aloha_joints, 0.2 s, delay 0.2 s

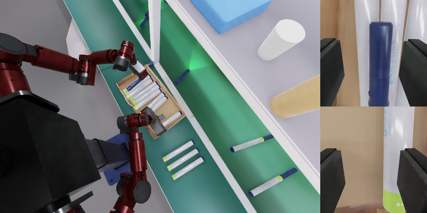R joints 155 -124 18 39 40 -86 -118, 432 -19 61, 25 3 -97, 10 -99 0, 38. L joints -124 -95 129 -89 -16 116 -57, 468 294 91, 7 2 -100, 24 -97 0, 39. Camera 344 -169 940, 16 25 -96, 87 -49 2
[-2.167, -1.660, 2.246, -1.551, -0.274, 2.023, -0.998, 0.50, 2.712, -2.157, 0.321, 0.680, 0.692, -1.502, -2.056, 0.49]

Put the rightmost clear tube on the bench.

[-2.167, -1.660, 2.246, -1.551, -0.274, 2.023, -0.998, 0.48, 2.709, -2.112, 0.345, 0.763, 0.683, -1.548, -2.049, 0.49]
